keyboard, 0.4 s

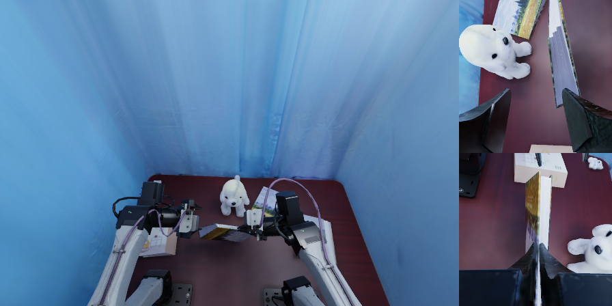R 30 672 280, -94 33 10, 1 -26 96, 3. L -111 659 314, 87 46 18, -4 43 -90, 62. Camera 881, -1 72 69, 100 1 0

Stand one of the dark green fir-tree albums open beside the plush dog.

R> a4 r8 s5 k8 e3 x3 L> a3 r26 s15 k1 q2 j2 x1
